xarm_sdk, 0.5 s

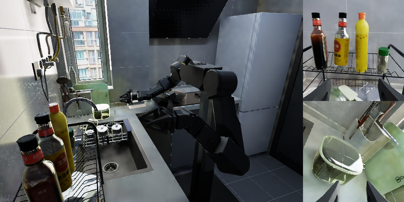R 491 -509 159, 95 -28 -14, -14 -79 60, 32. L 530 351 367, 99 11 10, 11 -99 0, 59. Base. Camera 687 893 649, -29 -89 -34, -95 31 0
right.set_servo_cartesian([491.0, -509.5, 159.1, 103.5, -51.9, 62.8])
right.set_gripper_position(271)
left.set_servo_cartesian([529.8, 350.7, 366.6, 0.4, -84.2, -174.1])
left.set_gripper_position(499)
base.move(0.0, 0.0, 0.0)

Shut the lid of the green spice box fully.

finish()
